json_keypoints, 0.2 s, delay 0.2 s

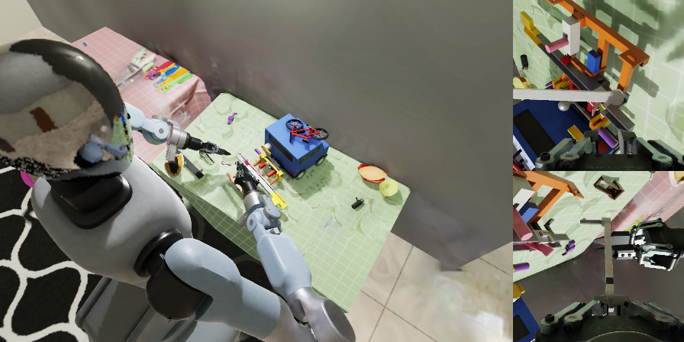R 422 81 190, 49 84 -23, -63 53 57, 8. L 457 185 117, 60 -60 -53, 3 68 -74, 21. Camera -15 -393 1122, 41 36 -84, 67 -75 0
{"right": {"points": [362.2, -19.5, 217.1, 430.4, 73.8, 181.8, 412.7, 88.5, 197.9]}, "left": {"points": [384.3, 257.4, 179.9, 457.3, 199.5, 101.5, 456.1, 171.5, 132.0]}}

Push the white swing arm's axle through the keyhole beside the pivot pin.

{"right": {"points": [375.2, -18.0, 214.3, 428.8, 86.3, 186.8, 412.3, 94.8, 194.2]}, "left": {"points": [384.5, 257.3, 179.9, 457.3, 198.9, 101.8, 456.1, 171.6, 131.5]}}
